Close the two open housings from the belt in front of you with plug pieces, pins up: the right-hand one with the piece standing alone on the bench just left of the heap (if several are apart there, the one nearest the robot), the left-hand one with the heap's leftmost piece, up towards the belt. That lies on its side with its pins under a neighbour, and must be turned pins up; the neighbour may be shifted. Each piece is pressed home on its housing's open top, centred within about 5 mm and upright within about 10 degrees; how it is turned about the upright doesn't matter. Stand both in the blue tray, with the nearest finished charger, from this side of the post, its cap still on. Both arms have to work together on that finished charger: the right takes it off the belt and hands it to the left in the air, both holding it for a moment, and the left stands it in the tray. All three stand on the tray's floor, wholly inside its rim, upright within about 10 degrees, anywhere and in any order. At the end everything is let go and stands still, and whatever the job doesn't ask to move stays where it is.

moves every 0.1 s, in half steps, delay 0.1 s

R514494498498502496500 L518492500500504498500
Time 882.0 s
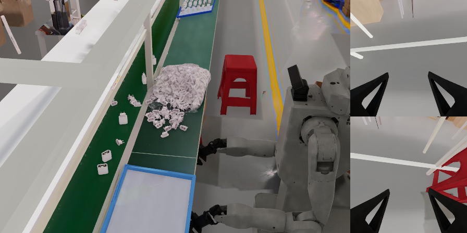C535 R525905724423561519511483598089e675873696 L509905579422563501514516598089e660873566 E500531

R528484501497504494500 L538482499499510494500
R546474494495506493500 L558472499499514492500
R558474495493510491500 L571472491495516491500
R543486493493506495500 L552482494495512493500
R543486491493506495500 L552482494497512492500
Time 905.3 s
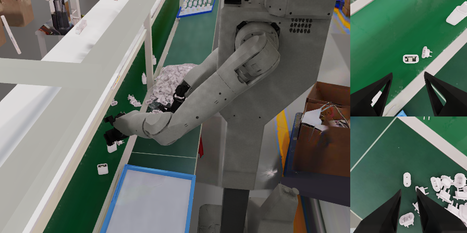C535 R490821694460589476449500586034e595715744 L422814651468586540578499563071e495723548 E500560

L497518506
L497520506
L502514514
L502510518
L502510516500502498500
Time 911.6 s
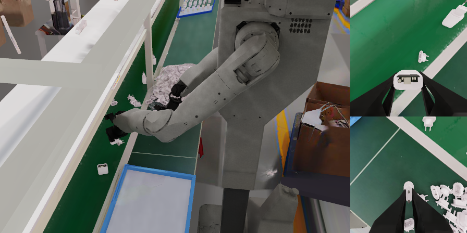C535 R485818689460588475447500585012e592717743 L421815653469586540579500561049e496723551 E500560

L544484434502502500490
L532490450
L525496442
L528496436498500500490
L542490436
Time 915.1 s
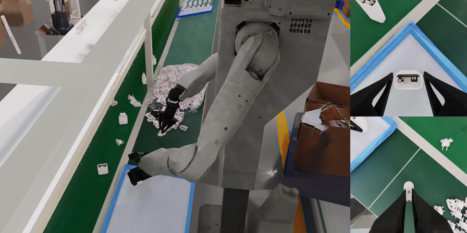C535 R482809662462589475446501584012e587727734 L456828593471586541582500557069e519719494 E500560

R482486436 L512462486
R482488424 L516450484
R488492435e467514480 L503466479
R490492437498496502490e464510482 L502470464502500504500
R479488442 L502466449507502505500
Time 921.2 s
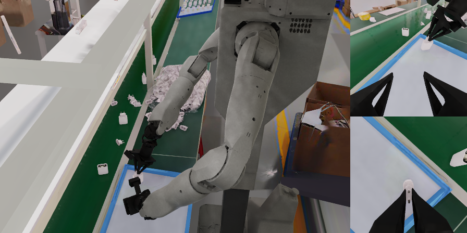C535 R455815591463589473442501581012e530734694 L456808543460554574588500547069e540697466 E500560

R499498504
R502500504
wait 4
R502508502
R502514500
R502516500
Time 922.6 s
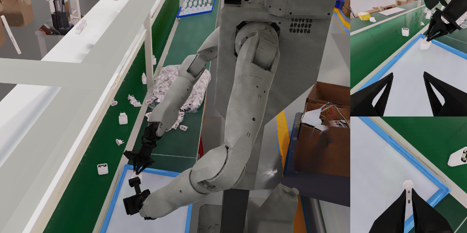C535 R454818593461588474443499582013e529733694 L455808543460554574588500547069e540697466 E500560

R500498496500500498519
R501498496
R501500496
R503500496
R503500496
R508470501
R515442506
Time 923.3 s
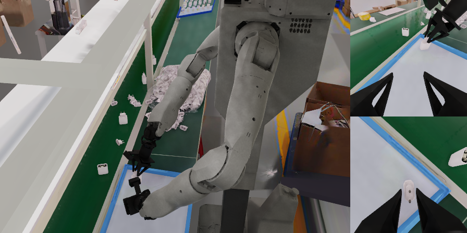C535 R455817593462589474443499582033e528732696 L455808543460554574588500547069e540697466 E500560

R515438506
R509458539500510498500
R512476565501518494500
R518484580501522490500e531490557
R519496556501512492500e515486540
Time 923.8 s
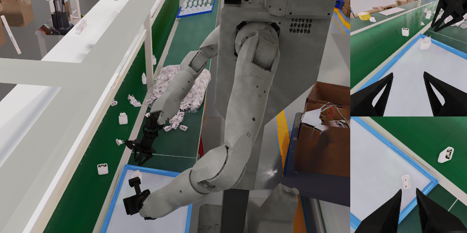C535 R457806602462590477451502587033e532731703 L456808543460554574588500547069e540697466 E500560

R514498551501514494500
R511496559499520492500
R517496568497522490500
R514504561501516492500
R514506563503516492500
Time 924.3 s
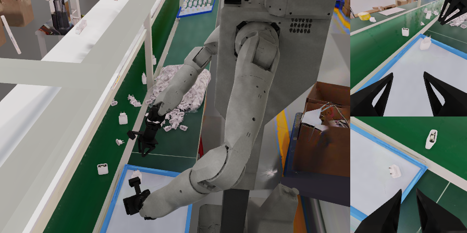C535 R461805616465592482464505593033e538730713 L455808543460554574588500547069e540697466 E500560

R514500565499520490500
R517496570499524490500
R513502559501516494500
R515506559501516494500 L488500516498502500500
R514502565499520492500e521482536 L478502531496504499500
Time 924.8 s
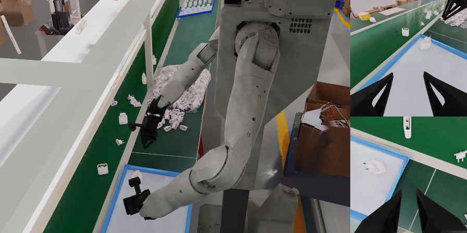C535 R463805630468594487480506598033e545728720 L455808543460554574588500547069e539698466 E500560

R519500572499524490500e525478541 L471502542494506499500
R510498561501516494500 L475494539
R506498562501516494500 L469496546498506500500
R514502565499520490500 L464502553496506497500
R519502572499524490500 L455502558494508497500
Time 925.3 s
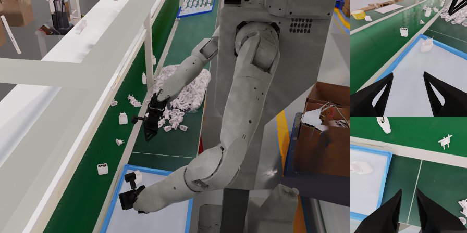C535 R465805644473596490497509600033e549724728 L450810551465559573590500543069e535702470 E500560

R513504559501516494500 L464494553498506500500
R513506559501516492505 L464494551496506500500
R514506565499520490505e512472531 L462500553494506499500
R515506575501524490500e513468537 L457504558494508499500
R508502564503516494500 L466496551498506500500
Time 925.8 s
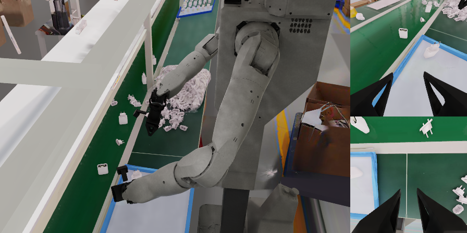C535 R469806657478597493514510599037e554721733 L442811561469562572592501539069e528706476 E500560

R504500562501516496505 L466496555496506500500e476524535
R504502564499520494505 L466502553494506499500e475526539
R511506575499524490500e512468531 L461508555494506497500
R514510563501518492500e503468528 L472502550496506499500
R510508565503516494506 L468496554496506500500
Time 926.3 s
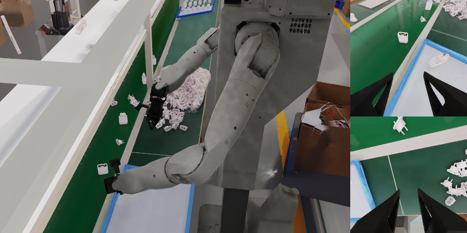C535 R473808674485599497532507594041e557715740 L433812575474566571594501533069e520712487 E500560

R501502570501520494506 L462498555496506499500
R503504576499524492500 L455502558494508497500
R506506562501518494500 L466496551496506500500
R514512563501518492507 L466494555496506500500
R516514565499520490507 L466500555494506499500
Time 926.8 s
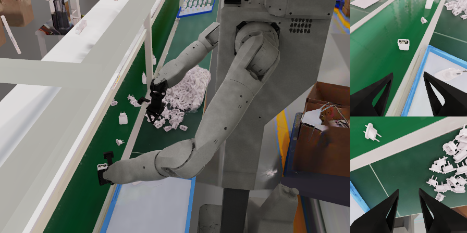C535 R473809689489599499547506588048e560710745 L425811586479568570596501528069e512715497 E500560

R519516572499524490500 L458506554492506497500
R510510561501518494500 L468496550496506499500
R510510563501516494506 L466494555498506500500
R511512559499518492506 L470502552496506500500e475514558
R513512557501518492500 L467510542494504499500e477514559
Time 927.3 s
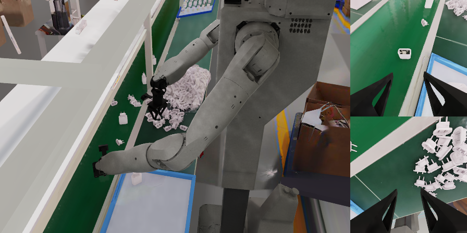C535 R476812702496600499561503579056e563708748 L417814596483573566597501524069e505718508 E500560

R511512555501516494500 L475502545498504498500
R508506535501510496500 L486500536
R504514518 L491504523
R503520508500502500500 L494510517
R502522502 L493514511
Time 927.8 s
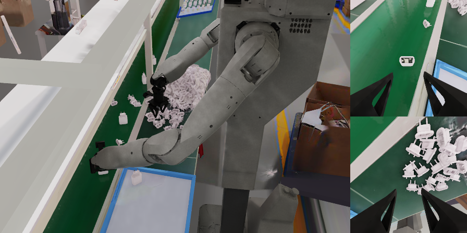C535 R478814711499600501567500574056e564707748 L414815603485573566597500522069e502720517 E500560

R502522500498502498500 L498510514
R500518496 L498506518
R500516496 L498506518
R501518496e506518487 L498508514
R504518498e508520485 L498508514
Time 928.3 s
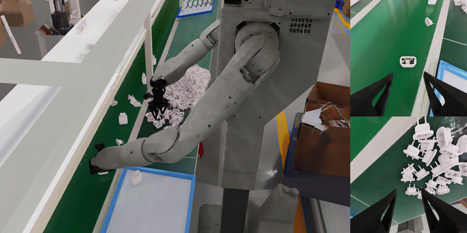C535 R477818712499600501568500573056e564709747 L413819605485574566597500523069e501721521 E500560

R509516493 L499504510
R507508493 L499500506
R501504496 L500496504
hold
hold
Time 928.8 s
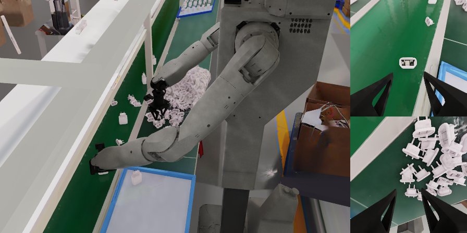C535 R478820712500600500568500573056e565711745 L413820606485574566597500522069e500722524 E500560

R500500496
R500500496
R500500496
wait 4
R499518494 L494520515498504500500
R499540490 L489542528498506500500
R502550488 L489546542
R504546485500498498500 L497536553
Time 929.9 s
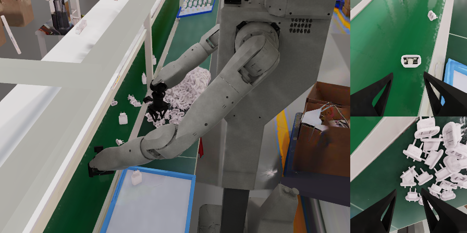C535 R477826711499600500568500573056e564714743 L411826608486575565598501521069e499723532 E500560

R503536492 L500530546
R498526498e503524477 L497530537
R498518500e508520481 L499516522
R506518497 L499506510
R510510497500500498474 L500498502500500500465
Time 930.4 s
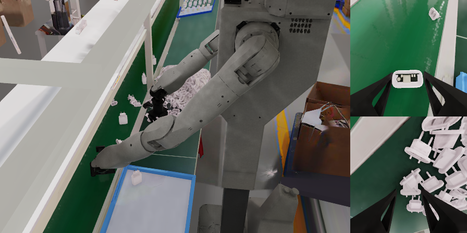C535 R477832711499600501568500573056e563719739 L411832616487574566598500520069e498726547 E500560

R504502500500500500474 L498498498500500500465
R500498500500500500485 L500496498500500500478
R500496500500500500486 L500496498500500500486
R498496500500500500486 L500498498500500500486
L500498498500500500486
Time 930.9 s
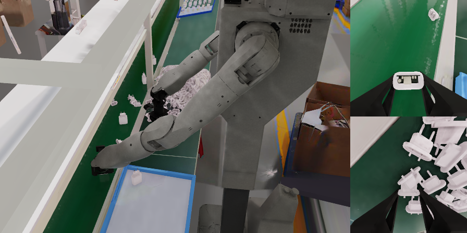C535 R477834710500600500568500573045e564720738 L411832616487574566598500519049e498725545 E500560

R505488495 L500468500
R511480491 L500438500
R511482493 L497444494
R517480490500498500490 L490442485
R522474485502496500490 L495434489
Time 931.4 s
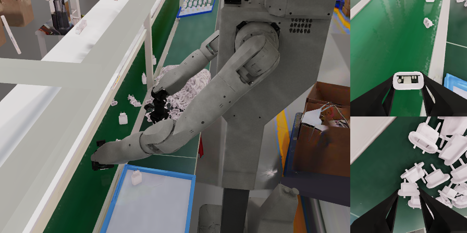C535 R479832707499600499567501574045e565719739 L411823615486575564598501520049e498723535 E500560

R526472485 L502426502
R525470477500486500490e522490511 L509426489502502500490e508482436
R526468468500476500490e518488512 L518426480502504500490e515482430
R528472468500476498490 L527438472502506500490
R525484471500476498490 L543464460500508500490
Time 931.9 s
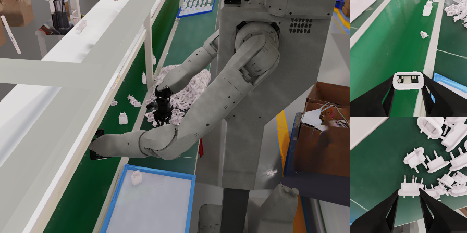C535 R485825699500600499556501583045e569717741 L413804615488573567599501516049e499718520 E500560

R517494476502474500490 L559478458498510500490
R517498474502474502490 L567482455498510498490
R512496470500476502490 L566490451500510498490
R510496468500476502490 L564492452500512500490
R510498470500474500490e483486506 L566494451500512500490
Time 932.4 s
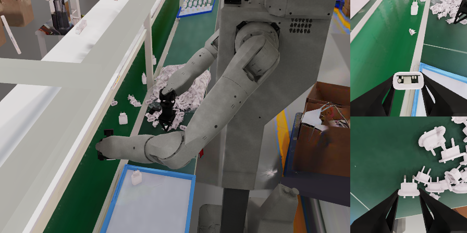C535 R491827693501600501537499593045e569717742 L428800605494574567600501507049e505715504 E500560

R506496481500484500490e481482508 L542496468500508498490
R498490482498484502490 L543496472500506498490
R496488480500480504490 L553496469500510500490e533494462
R505494475500474502490 L568490467502514500490e540490453
R513508474500482500490 L575502458500512498490
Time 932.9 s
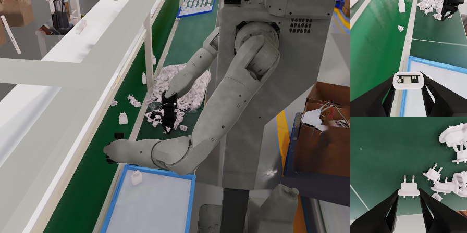C535 R493827688500600501521499598045e566716742 L439799599500574567600501499049e510712495 E500560

R508518485500490500490 L576506460498510498490
R502522486498492500490e483502492 L576504466500512500490
R499514494e482496498 L546500482502508500490
R494506503 L547502486500506500490
R482500504 L561506488500508500490
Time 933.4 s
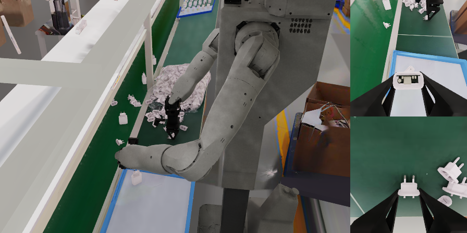C535 R498833684502600500511500599045e565717741 L455802591506575566599500490049e519709485 E500560

R484504502 L577506488502512500490
R492506499 L579516484500512498490
R496506499 L581520488500510498490
R494506499 L578516494500510500490e536504483
R492504499e486494500 L548506500502506500490e525506491
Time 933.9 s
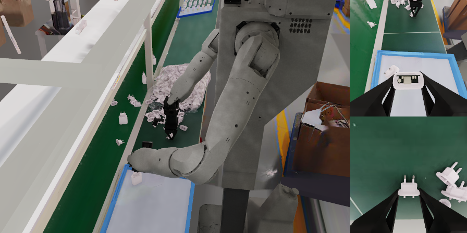C535 R496833684501600500512499599045e564717741 L471804589512575565598501481049e523708481 E500560

R492502499500502502524e484492500 L552514498502506498490
R492502499500502502524 L558516499502508498490
R492500501500502502518 L568520495500510500490
R492494501499500492500 L556536497500508500490
R488490502498500486500 L542548499
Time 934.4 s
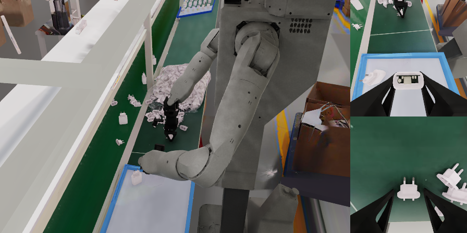C535 R496835684503600500512500599067e562716740 L486810588517575564596501473049e528710479 E500560

R482488502498500486500 L522548499
R480488503499500494500 L511526505
R482488502499500492500e464484499 L505520505
R486490504498500486500e456482500 L501522504
R475486507500500488500 L498524502
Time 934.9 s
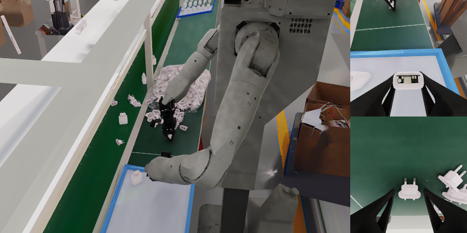C535 R496834684513599498512501599067e557716739 L490818588518575564596500472049e530713481 E500560

R467482506501502492500 L501520504
R476486501499502494500 L502516504
R488492500499500492500e467482498 L504516503
R492494503e466478502 L502510502
R480486505499500492500 L500502502
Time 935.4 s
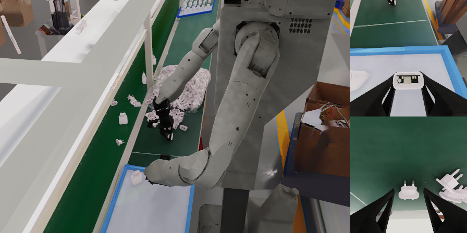C535 R495834685524597498512499599067e550714738 L489823588518575564596501473049e529715483 E500560

R468480504498502488500 L502498502
R472484504499500490500
R482490498e475488495
R492494499e484488500
R494494501
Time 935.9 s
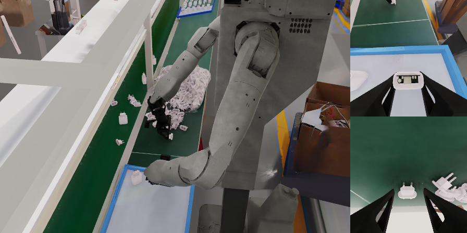C535 R492832686530595497511499599067e544713736 L489823588518575564596501473049e529715483 E500560

R488492500
R494494499
R494494499
R494492499
R494494499
R494494499
R492494499
R494494499
R494494499
R494494499
R494494499
R494494499
R494494499
R496494501
R498496500
hold
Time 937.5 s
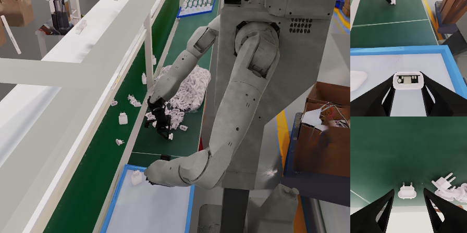C535 R490831686529596497512499599067e544712737 L489823588518575564596501473049e529715483 E500560

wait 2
R504502498500504500494 L498508502
R505506495500506500494 L500518502
R507508495500506498493 L500520500
R511510495 L502516502
R511512495 L502514502
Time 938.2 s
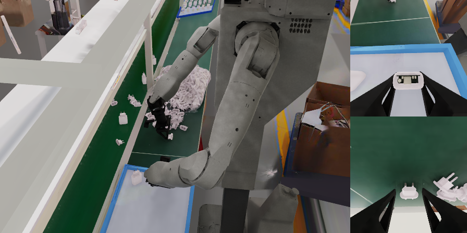C535 R490832685529596495516500599059e544713736 L489826588518575564596501473049e529717485 E500560

R510512499 L500512502
R508510499 L500506502
R508510499
R508510499
R508512499
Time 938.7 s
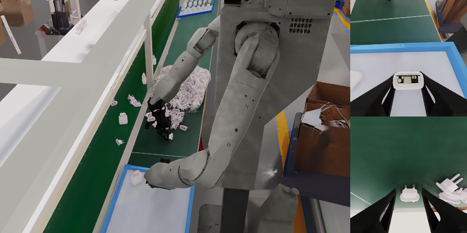C535 R491834685529596495516500599059e544713736 L489828588517575564596501473049e529718486 E500560

R506506499500500500493
R506502497500500500493
R506498497500500500491
R504498501500500500495
R504498501502500500467 L500498500500502500522
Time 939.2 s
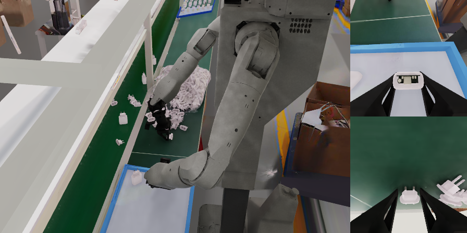C535 R491834684529596495516500599047e544714735 L489828588517575564596501473049e529718486 E500560

R506500501502498500470 L500498500500502500522
R506500499500498500482 L500498500500500500517
R504500501500500498486
R504500501500500498486
R504500501500500500486
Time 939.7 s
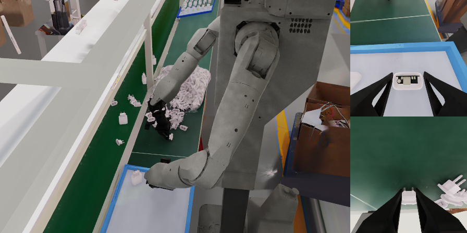C535 R491834684528596495516500599031e544714736 L489828588518574564596501472069e529717485 E500560

R506500501
R504476501 L496472486
R504452503 L493448475
R504440503 L491436465
R493438511 L481438460
R493460511 L485462476
R499484506e495484509 L495484491
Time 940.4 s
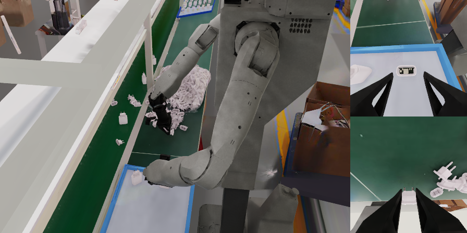C535 R492824683529596495516501599031e545710740 L488818583518575564596501472069e530711480 E500560

R502498504e492490503 L500496500
R502500504 L502498504
hold
hold
hold
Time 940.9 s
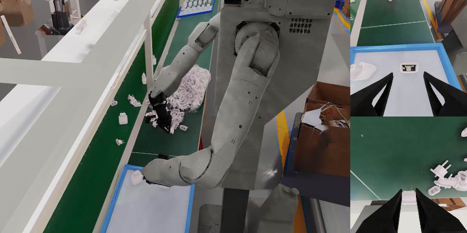C535 R492824684529596496516500599031e545708741 L486816582517575564596502472069e530710478 E500560

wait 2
R501490490495494507490 L502492471506498497500
R501484480490488515490 L503488441510494497500
R505480477488486520490 L503488415510492497500
R508480481488488520490 L500490401508490499500
R510484485488488518490 L497488412508492499500
